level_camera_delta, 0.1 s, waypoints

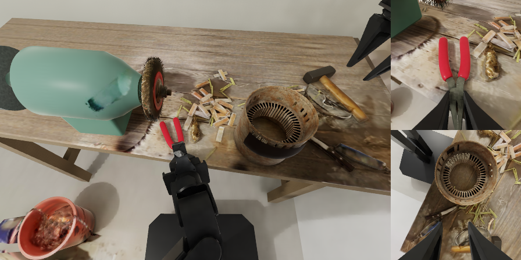R 278 199 235, -28 96 -10, -33 0 94, 33. L -42 445 175, -25 49 84, 96 -2 29, 18. Base. Camera 458, -1 87 50, 100 1 0

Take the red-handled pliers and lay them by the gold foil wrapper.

R499500500500499501501 L500501500501500500515
